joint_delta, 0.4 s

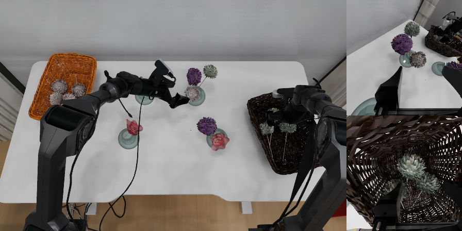R joints -15 121 -73 -7 43 -7, 381 -404 69, 4 -12 -99, 0 -99 12, 98. L joints -20 134 -92 -76 41 87, 467 -13 127, 24 -78 -57, -81 -49 33, 99. Camera 3 5 907, 43 0 -90, 2 -100 1

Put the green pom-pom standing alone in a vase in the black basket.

R502473495503529493502 L500500500500500500501
